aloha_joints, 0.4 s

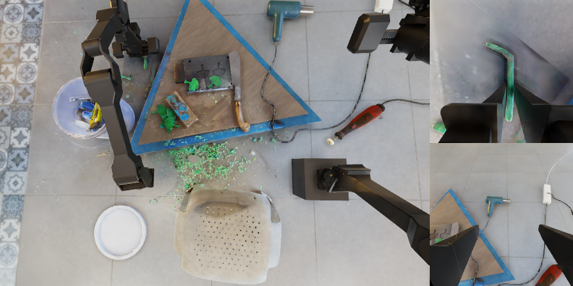R joints 1 69 73 -46 -1 0, 346 -299 406, 75 3 -66, 3 -100 -1, 86. L joints 9 160 129 -55 1 4, 519 389 12, 7 0 -100, 9 -100 1, 8. Camera 56 31 797, 10 5 -99, 1 -100 -5
[0.157, 2.800, 2.256, -0.957, 0.015, 0.066, 0.10, 0.018, 1.210, 1.282, -0.797, -0.015, 0.006, 1.00]

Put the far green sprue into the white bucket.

[0.154, 2.728, 2.211, -0.993, 0.010, 0.064, 0.00, 0.018, 1.210, 1.282, -0.797, -0.015, 0.006, 1.00]
